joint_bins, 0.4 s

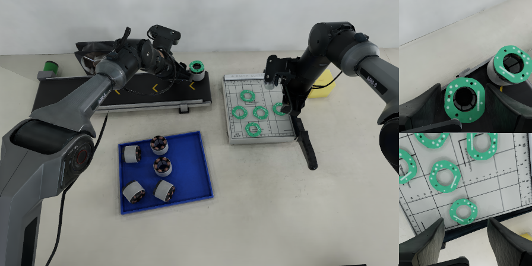R joints 6 128 -103 5 66 -70, 461 -239 44, 5 5 -100, 96 -28 4, 52. L joints -21 144 -123 -10 39 16, 581 65 36, 49 -29 -82, -50 -86 1, 54. Camera 89 9 589, 46 -2 -89, -4 -100 0

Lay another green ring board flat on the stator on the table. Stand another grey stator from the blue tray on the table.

128 128 128 128 128 128 136 130 103 169 122 113 136 140
